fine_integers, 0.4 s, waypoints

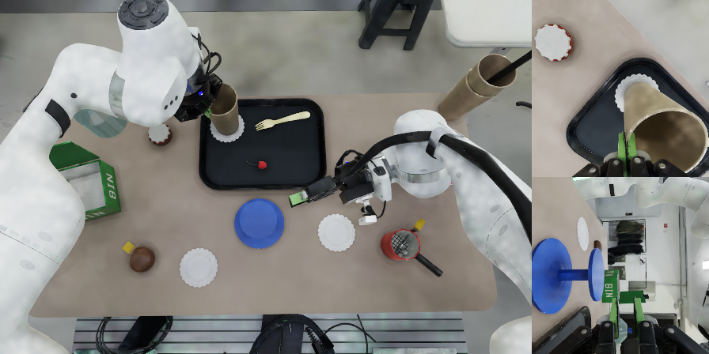R 451 -78 131, -36 93 -3, 0 3 100, 20. L 661 129 162, 6 -6 -100, 71 -70 8, 4. Camera 314 -17 875, 25 1 -97, -1 -100 -1
45087,-7841,13085,3722,-20513,-19926,2004,66072,12854,16245,28299,11822,484,385

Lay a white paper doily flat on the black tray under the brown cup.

45100,-8026,12354,3724,-20518,-19923,2966,66107,12829,16239,28339,11753,539,2445
